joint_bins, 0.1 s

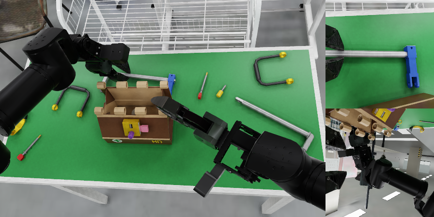R joints -81 -66 120 -115 32 -1 -35, 450 -54 284, 47 88 4, -15 4 99, 36. L joints -69 14 -83 -35 4 6 -58, 651 114 69, 19 -28 -94, -97 12 -23, 14. Camera 157 -198 915, 40 19 -90, 10 -98 -16

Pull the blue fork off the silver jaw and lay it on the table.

128 128 128 128 128 128 128 101 126 138 128 107 129 141 126 0
